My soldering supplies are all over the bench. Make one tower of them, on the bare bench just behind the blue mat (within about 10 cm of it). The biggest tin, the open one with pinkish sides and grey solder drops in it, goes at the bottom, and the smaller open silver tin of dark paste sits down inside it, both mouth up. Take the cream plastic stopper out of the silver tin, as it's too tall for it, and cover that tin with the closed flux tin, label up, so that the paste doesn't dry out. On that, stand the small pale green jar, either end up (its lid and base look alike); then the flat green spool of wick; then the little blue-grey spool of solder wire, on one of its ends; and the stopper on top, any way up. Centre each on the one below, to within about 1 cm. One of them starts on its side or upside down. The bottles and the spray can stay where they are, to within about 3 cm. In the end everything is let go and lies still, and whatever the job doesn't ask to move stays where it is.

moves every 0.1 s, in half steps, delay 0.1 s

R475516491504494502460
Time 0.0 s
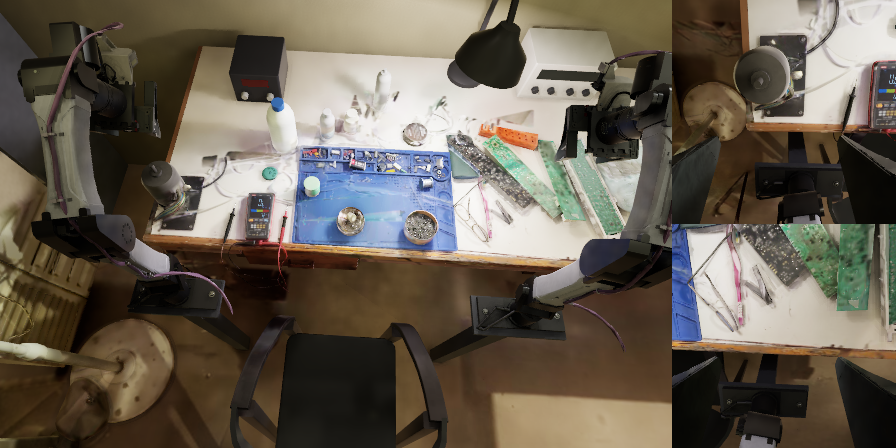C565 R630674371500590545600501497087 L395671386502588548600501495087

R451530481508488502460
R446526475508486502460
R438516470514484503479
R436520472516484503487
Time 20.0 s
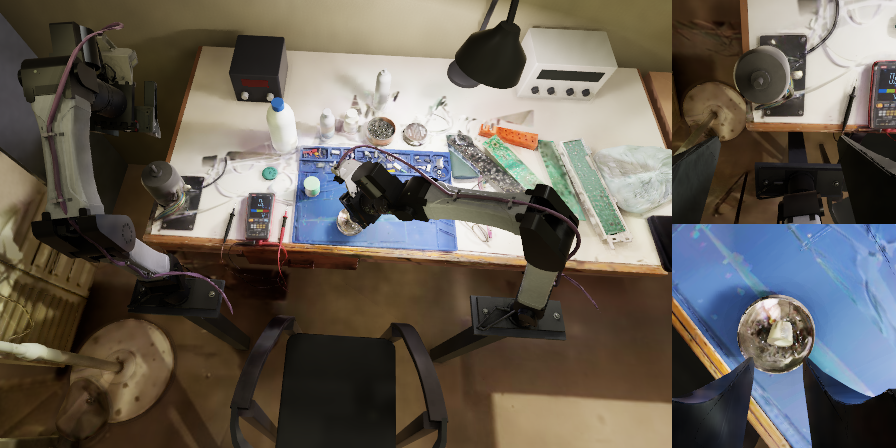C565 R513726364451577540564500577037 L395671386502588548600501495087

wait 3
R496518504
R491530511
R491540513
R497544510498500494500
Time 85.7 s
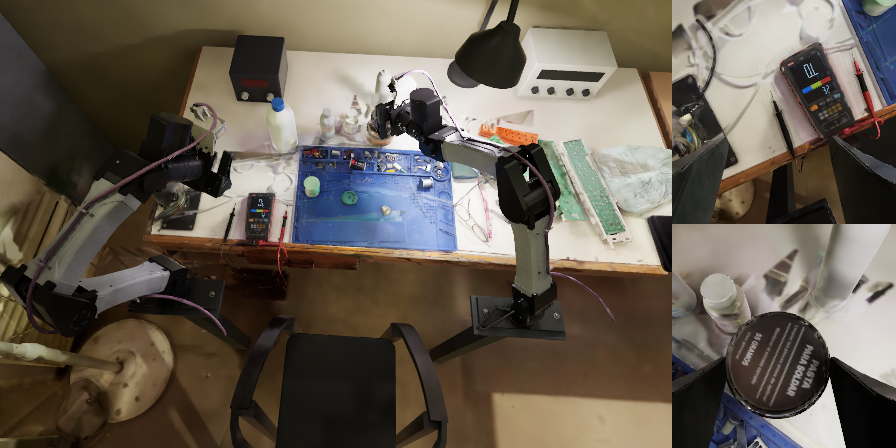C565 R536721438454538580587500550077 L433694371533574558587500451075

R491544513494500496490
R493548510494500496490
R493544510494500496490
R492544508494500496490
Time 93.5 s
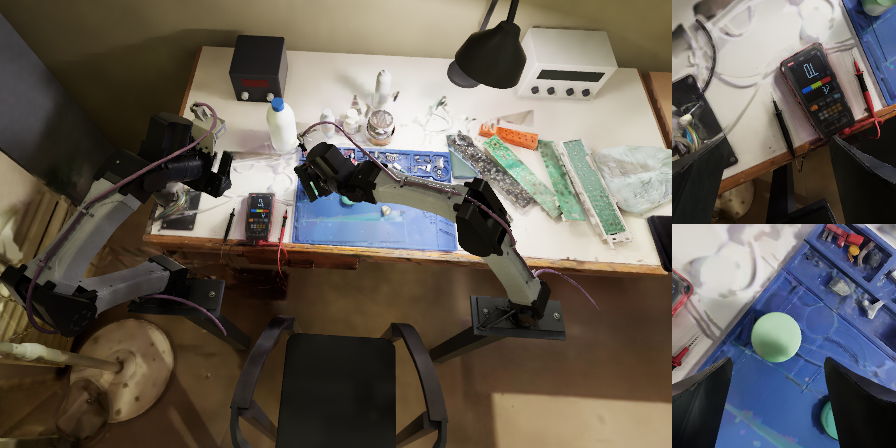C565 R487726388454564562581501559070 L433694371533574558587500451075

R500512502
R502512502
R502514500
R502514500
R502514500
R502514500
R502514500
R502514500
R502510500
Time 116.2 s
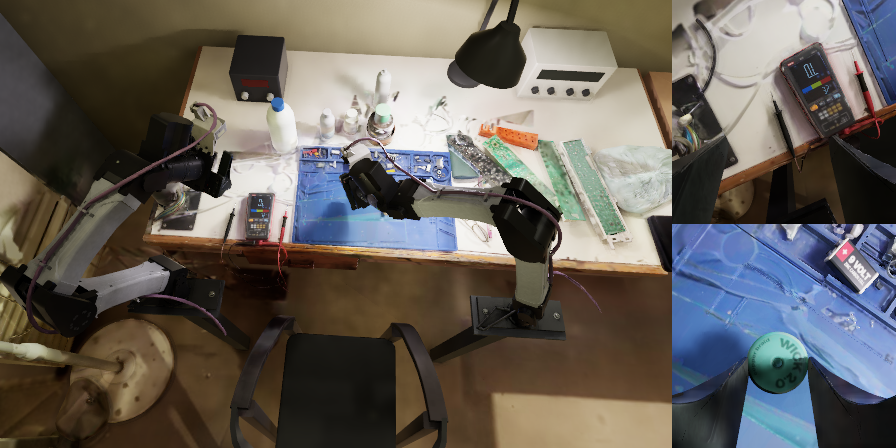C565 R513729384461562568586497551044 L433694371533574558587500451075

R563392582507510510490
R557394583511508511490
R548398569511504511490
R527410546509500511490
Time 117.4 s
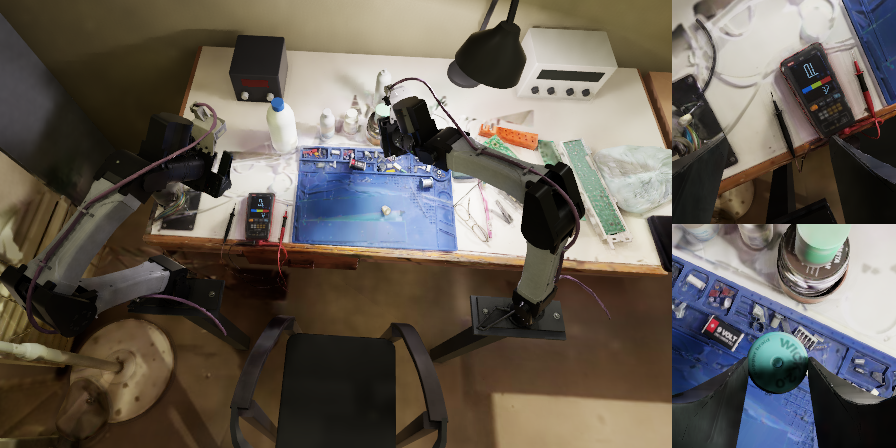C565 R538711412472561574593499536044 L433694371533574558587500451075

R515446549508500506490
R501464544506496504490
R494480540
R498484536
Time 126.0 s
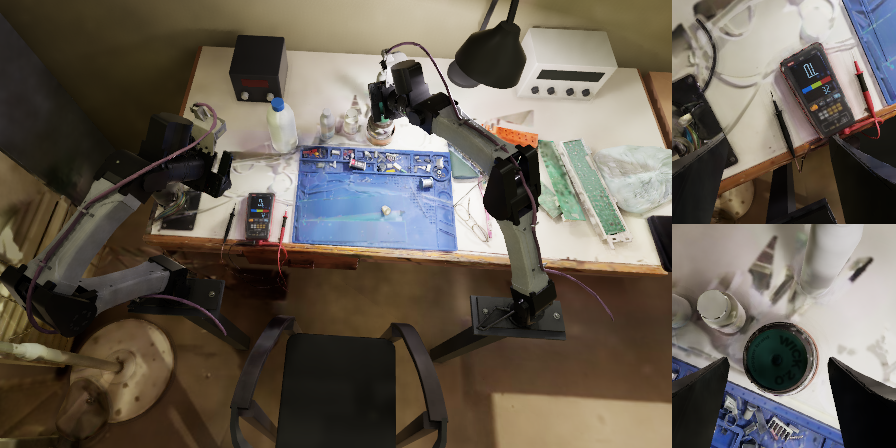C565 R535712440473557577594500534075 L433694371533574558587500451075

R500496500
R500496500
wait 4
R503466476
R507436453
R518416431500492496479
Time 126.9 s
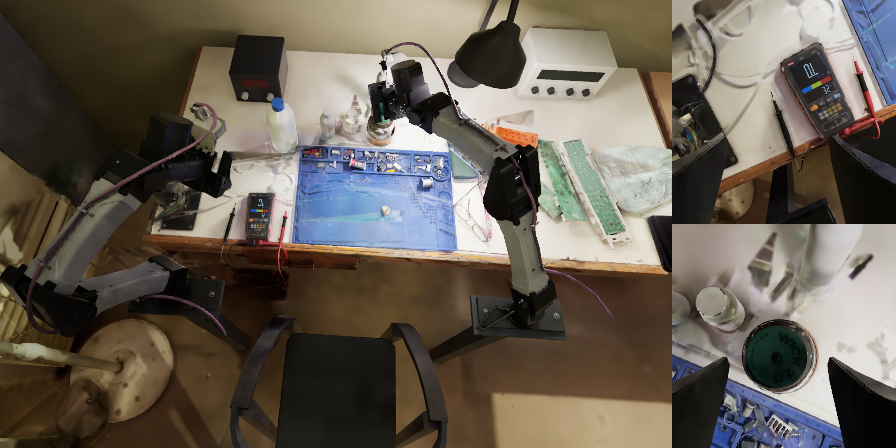C565 R536713439473559576594499534075 L433694371533574558587500451075

R527392420502484494480
R528418426499474486488
R526460438497466480500
R525508444490460473500
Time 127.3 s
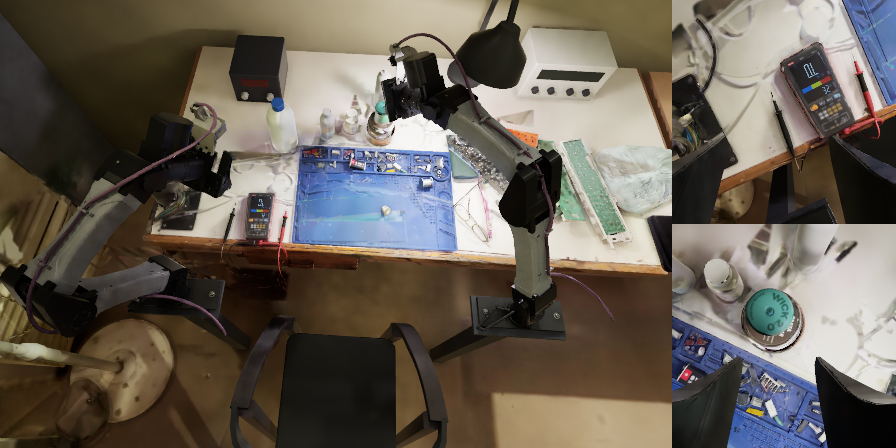C565 R541701430472562573592495540055 L433694371533574558587500451075

R525532442486458469500
R529526446488456469500
R529512448490456471500
R529502448492456472500
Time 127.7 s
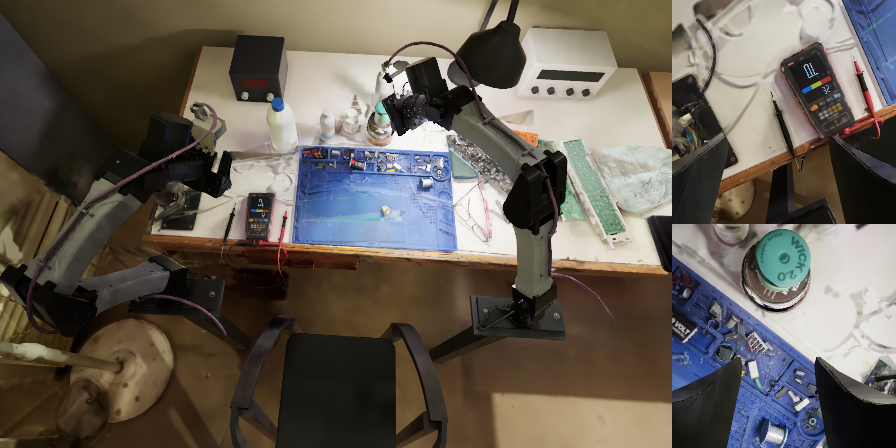C565 R545708422470574560580485558055 L433694371533574558587500451075

R527498448492456474500
R529500448492456474500
R529502448492456472500
R527504446492454472500
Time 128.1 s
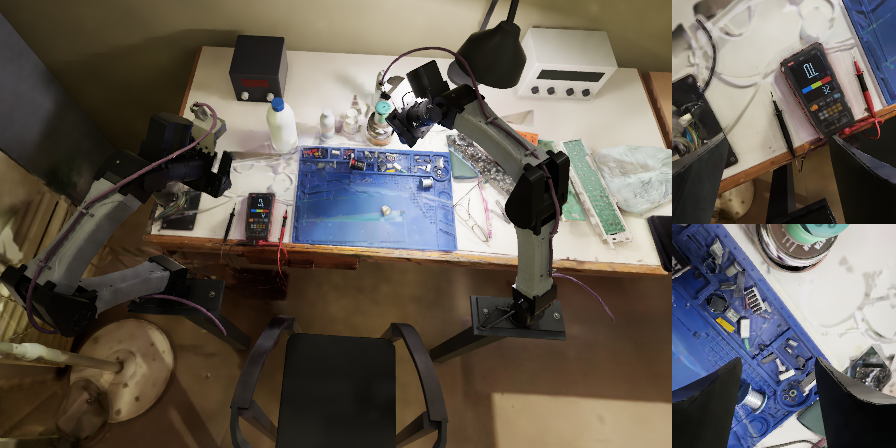C565 R550711414471584547563479575055 L433694371533574558587500451075

R523506447492454472500
R523506447492454474500
R525508446492454474500
R527508444490454473500
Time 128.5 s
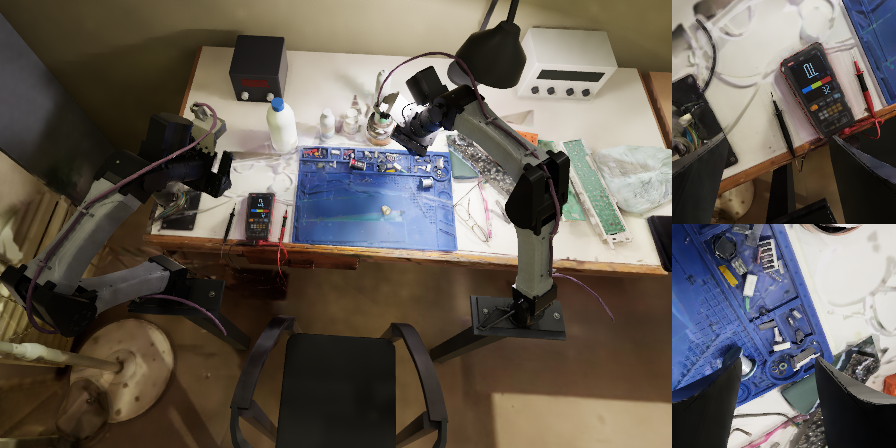C565 R555715408477591535542477588055 L433694371533574558587500451075

R525508444490454473500
R521508445492454474500
R521510445492452472500
R525510444492454470500
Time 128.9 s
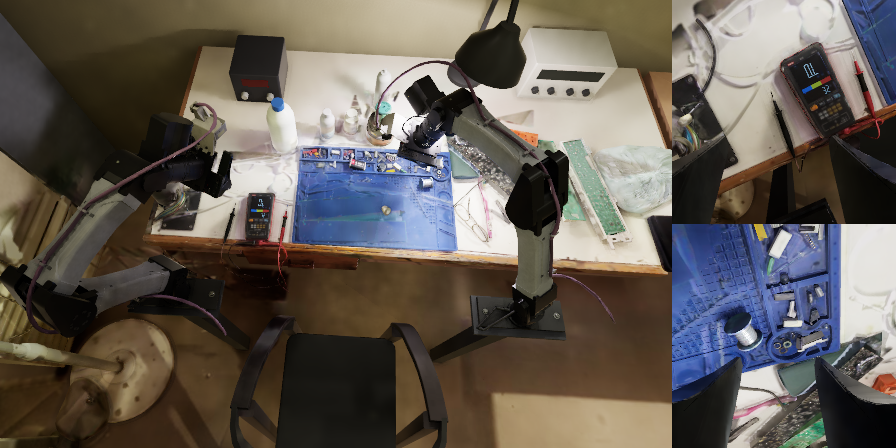C565 R560720401484596522520481596055 L433694371533574558587500451075

R525510448492456470500
R520502461497466478500
R512504473501474486500
R511508479501482490500
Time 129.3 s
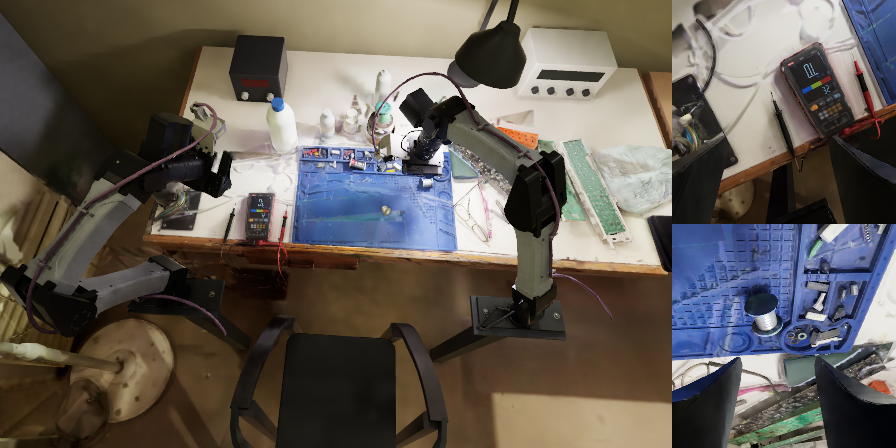C565 R563724395493599514499486599055 L433694371533574558587500451075

R509510481502486492500
R503508484504488494500
R503508484504490494500
R503506484502490494500
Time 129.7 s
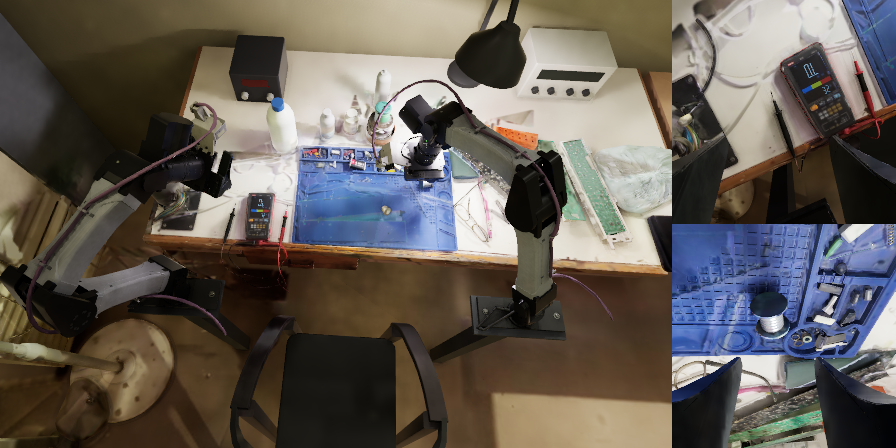C565 R564727394496599512493488599055 L433694371533574558587500451075

R503504484502492494500
R501506486502492494500
R501508484502492496500
R499504486502494496500
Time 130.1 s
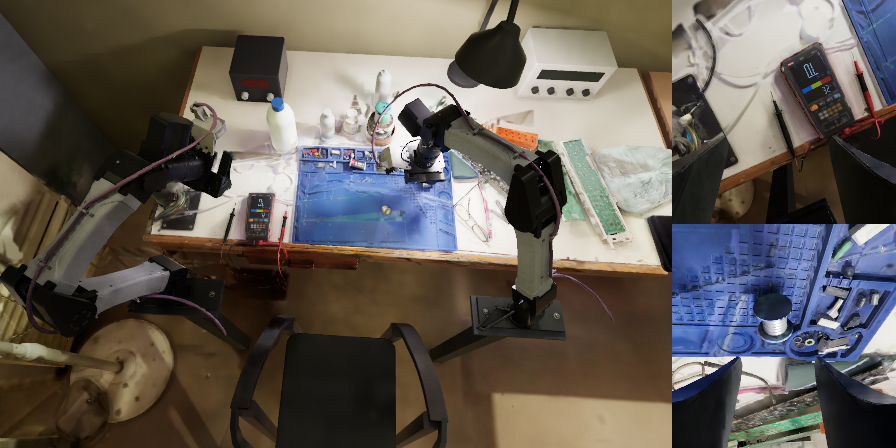C565 R565729393497599511490488599055 L433694371533574558587500451075

R501500484502496496500
R499496486
R499496486
R499496486
R499496486
R499496486
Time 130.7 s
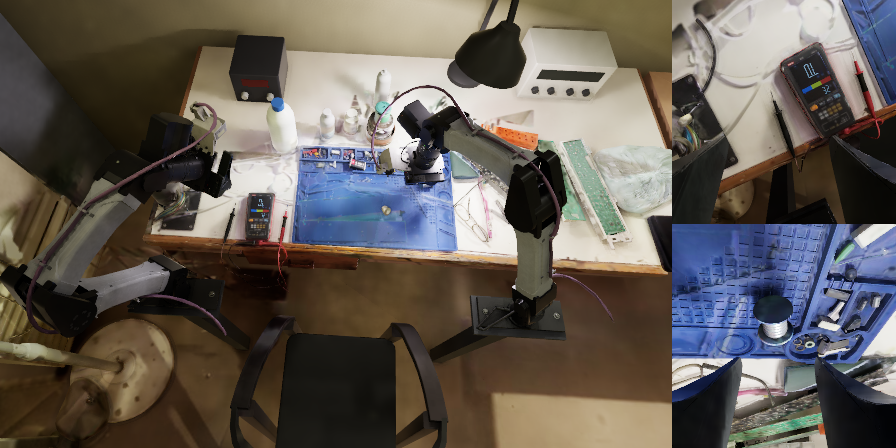C565 R565730393498599511489488599055 L433694371533574558587500451075

R499494488
R500490494
R500490498
R500492500
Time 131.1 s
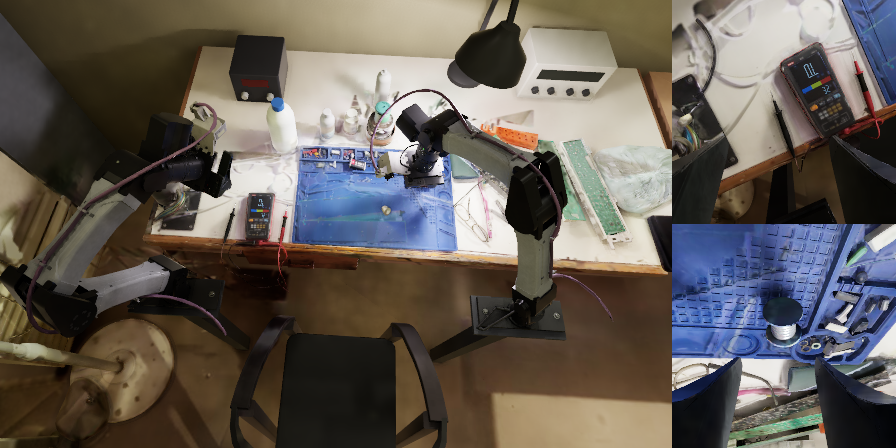C565 R565730391499599511488489599055 L433694371533574558587500451075

R500494500
R500494500
R500494500
R500494498
R500494500
R500494500
R500494498
R500494498
R500494500
R500494500
R506512506502498502500
R513528511502496502500
R516526507
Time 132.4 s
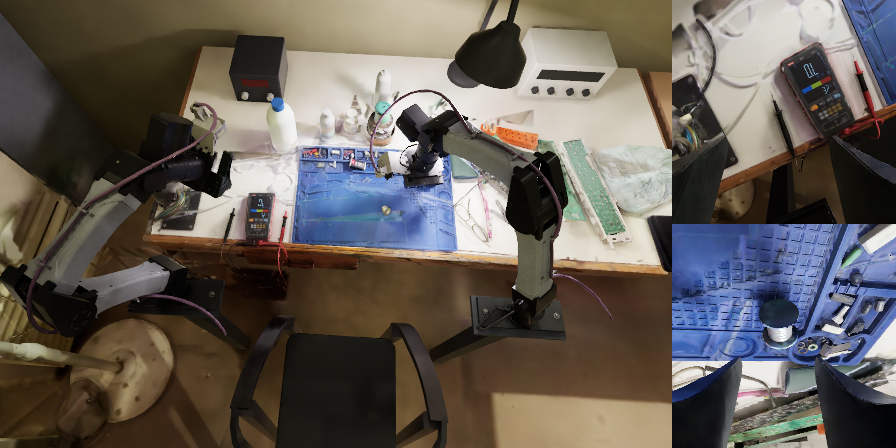C565 R565731392498599513487487598055 L433694371533574558587500451075

R514528505
R513530509
R514534507
R514528505
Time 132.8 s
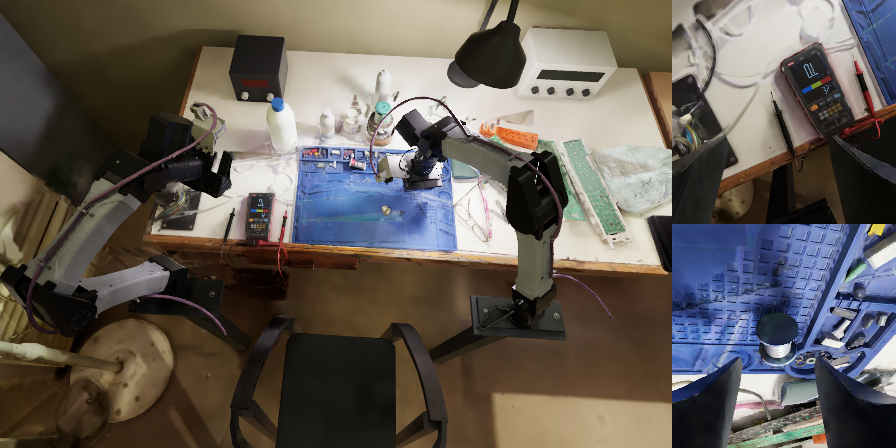C565 R565735393497599514485486598055 L433694371533574558587500451075

R514528503
R512532505
R514536503494502496500
R516540501494502496500
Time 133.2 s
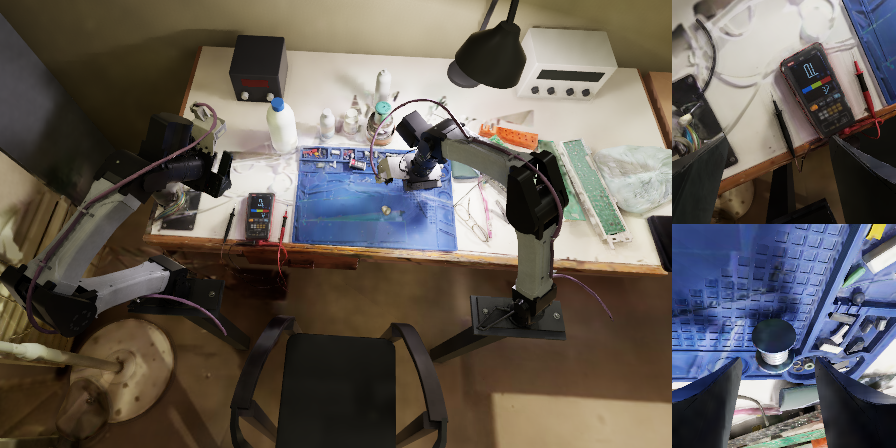C565 R564737394497599515485484598055 L433694371533574558587500451075

R514544501494502496500
R516546499492502494500
R516540499492502494500
R516536499492502496500
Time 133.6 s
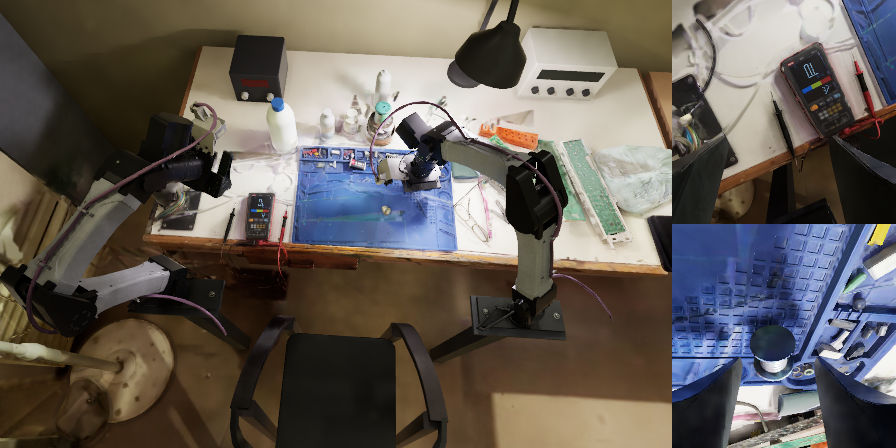C565 R564738394496599516484484597055 L433694371533574558587500451075

R516532501492504496500
R516532499492504496500
R514530499492504496500
R514530499492504496500
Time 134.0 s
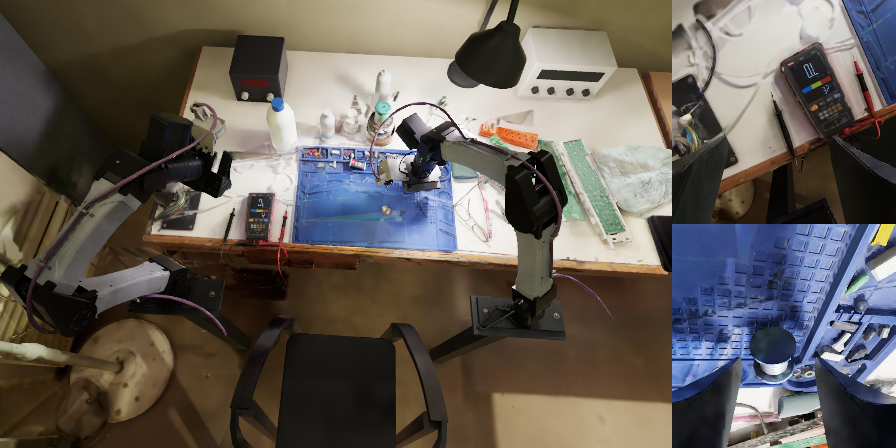C565 R565739394496599516484484597055 L433694371533574558587500451075

R514530499492502496500
R514530499494502496500
R514530499494504496500
R514530499492504494500
R514528499492504494500
R514528499492504496500
R512524501494504496500
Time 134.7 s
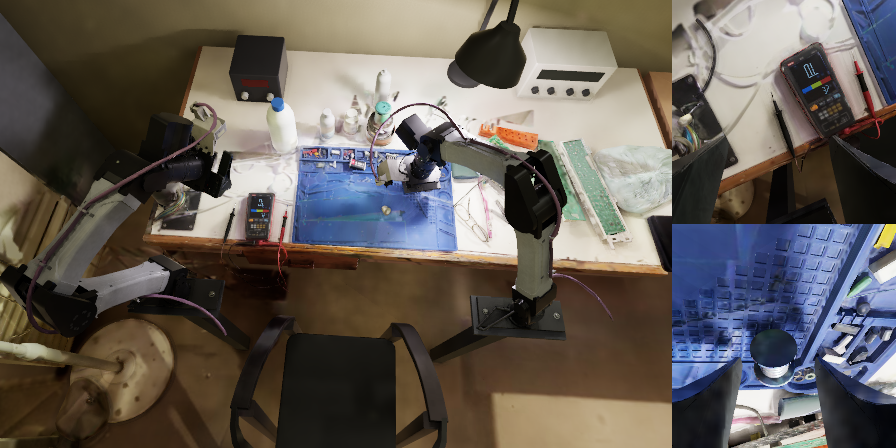C565 R565740394497599515484484597055 L433694371533574558587500451075

R514524499494504496500
R514524499494504496500
R512524499494504496500
R512524499494504496500
R512524499494504496500
R512524499494504496500
R512524499494504496500
R512522499494504496500
R510514499
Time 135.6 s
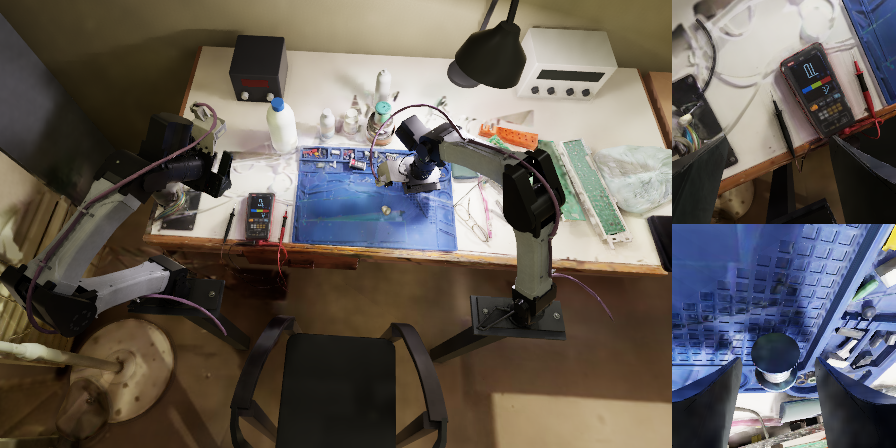C565 R565742394498599514484486598055 L433694371533574558587500451075

R506506500
R502500500
hold
R502500500498500500460
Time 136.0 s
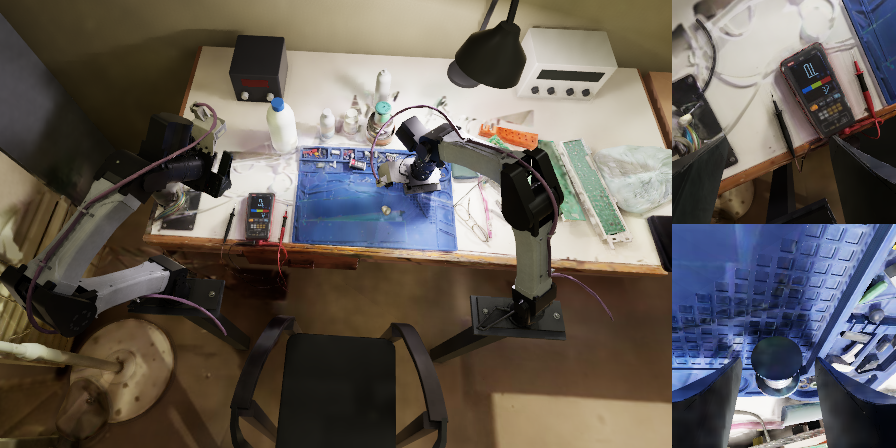C565 R566743394498599513485487598055 L433694371533574558587500451075

R502500500498500500460
R502500502498500502474
R500500502500500502481
R502500502500500500481
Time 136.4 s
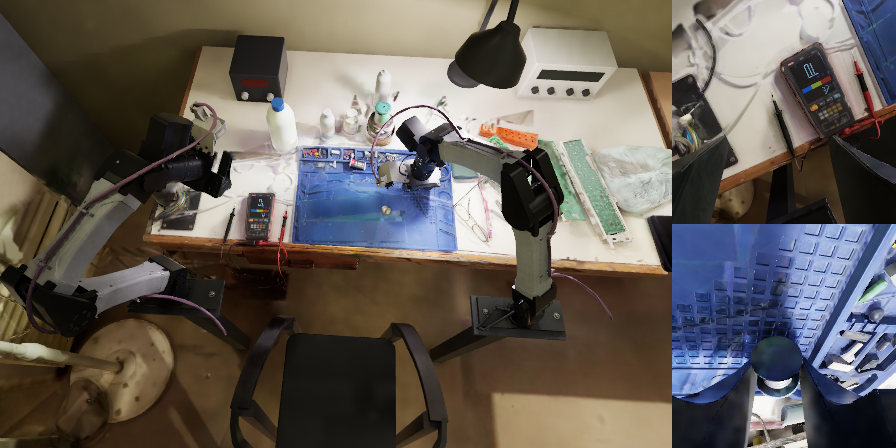C565 R566743394498599513485487598031 L433694371533574558587500451075

R500500500498500500481
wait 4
R500464502
R500428500
R492386508506502506490
R487358517513504513490
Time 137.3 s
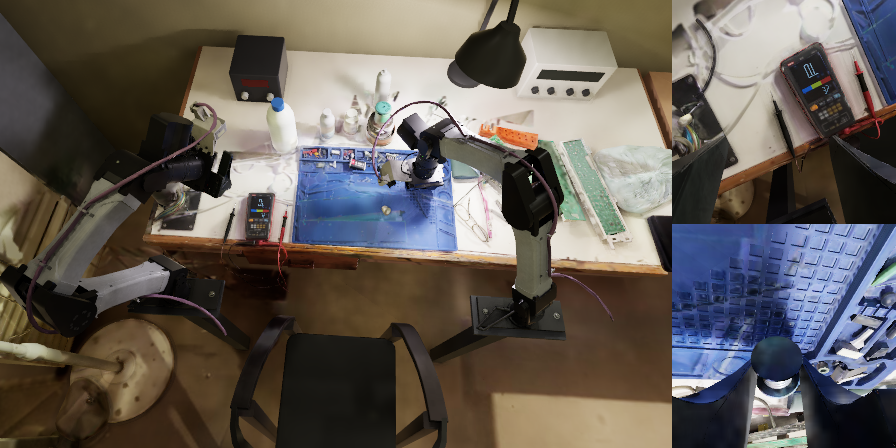C565 R568738392502600508485492599031 L433694371533574558587500451075

R487378519522512525490
R487400519530522536490
R489430511531526542490
R496458496523528541490
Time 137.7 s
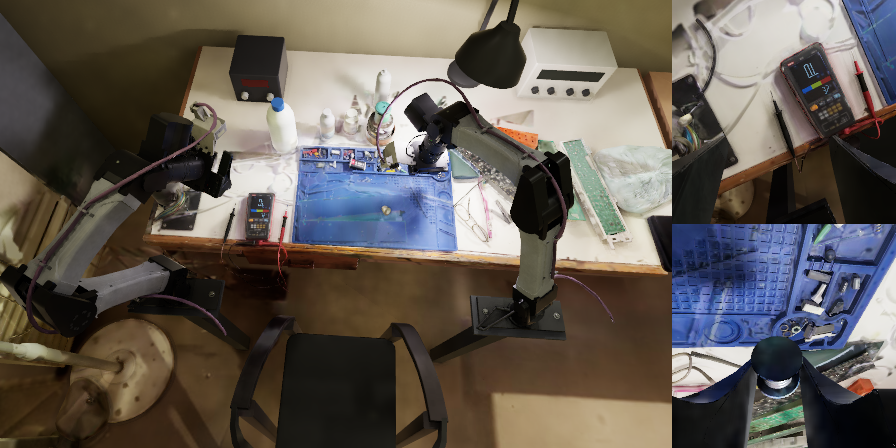C565 R567724396493598519492481598031 L433694371533574558587500451075

R497476488518528539490
R497480488516530539490
R495474488519530541490
R493470490519530543490
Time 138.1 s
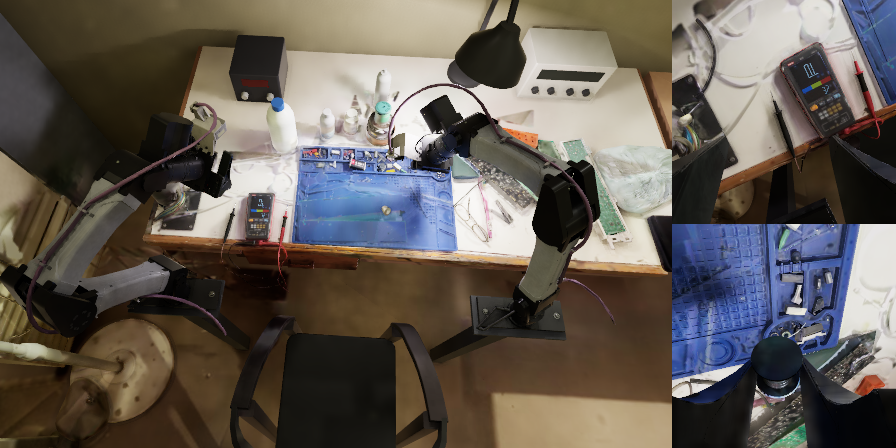C565 R566723398479592533510468594031 L433694371533574558587500451075

R495468490519528543490
R495470490519528543490
R494468492519528543490
R494468494519528543490
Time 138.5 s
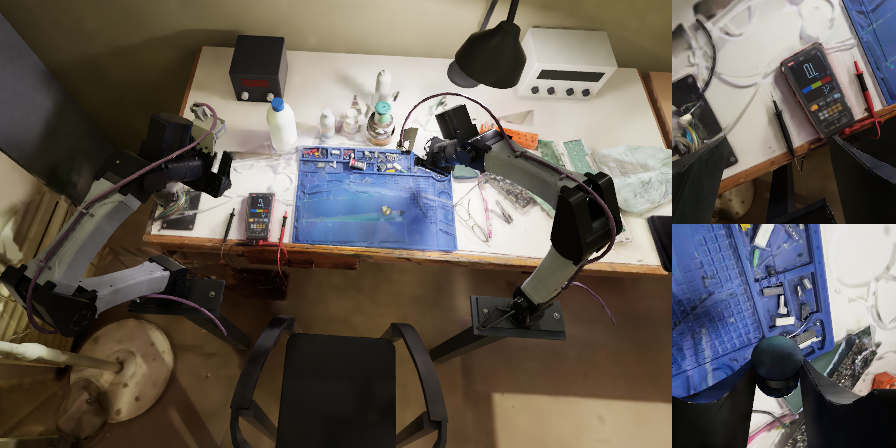C565 R566722399468581548531461587031 L433694371533574558587500451075

R492466498519528543490
R494464500517528543490
R490462501517528543490
R488458503519528543490
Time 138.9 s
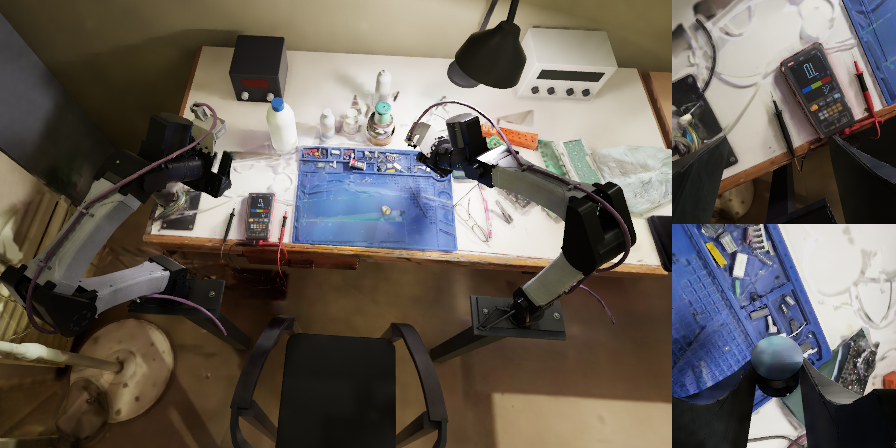C565 R564720401460568562550459576031 L433694371533574558587500451075

R488456507519528541490
R491454509519530541490
R493452512521532541490
R493450514521532541490
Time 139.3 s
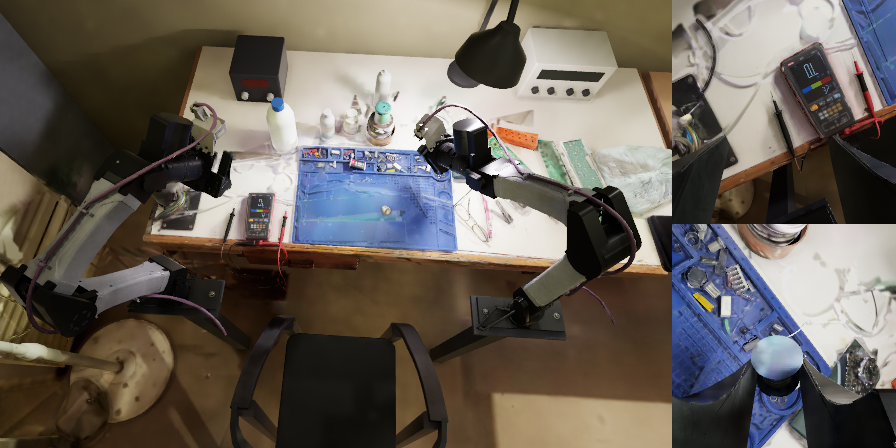C565 R562716405457551574568464564031 L433694371533574558587500451075

R489446515521530541490
R487446515519530541490
R485452517518530539490
R485462517516530539490
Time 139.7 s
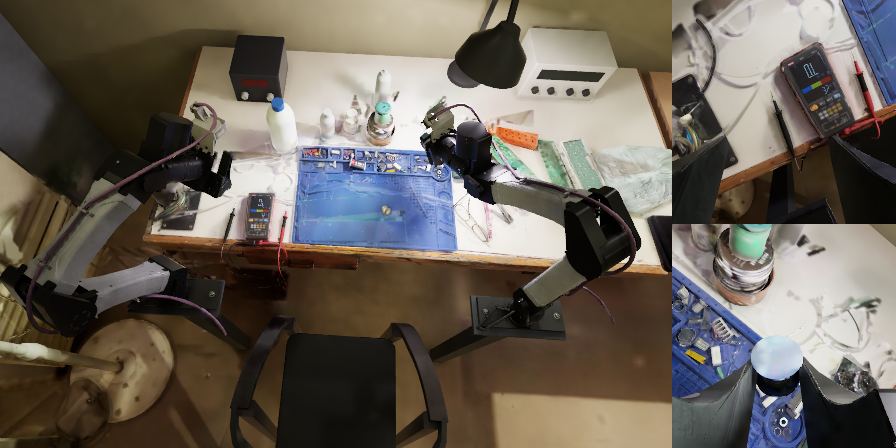C565 R560707410461532586583471548031 L433694371533574558587500451075

R487472519514530539490
R489478519512532537490
R487476523514532539490
R482472529516532539490
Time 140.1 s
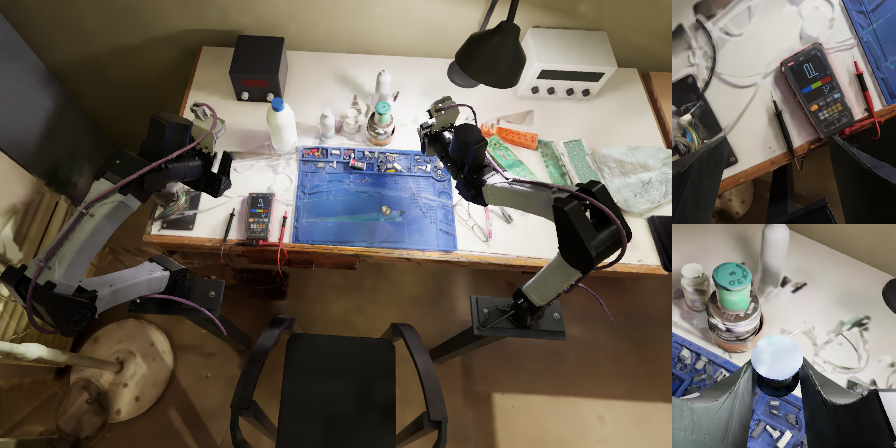C565 R558702415469515594593484533031 L433694371533574558587500451075

R478474531514524531490
R476472530509518523490
R477466525509512517490
R475462520511508515490
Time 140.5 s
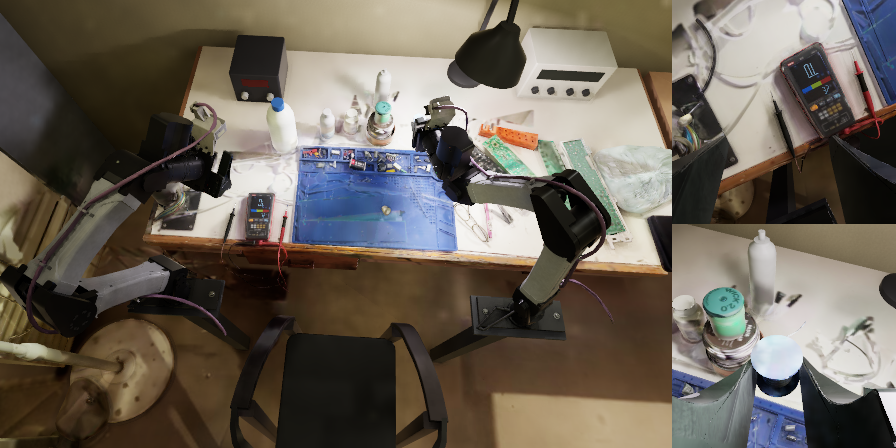C565 R555703421479508597597493522031 L433694371533574558587500451075

R475464516511506513490
R475468512509504511490
R477470511509502511490
R477468511509502511490
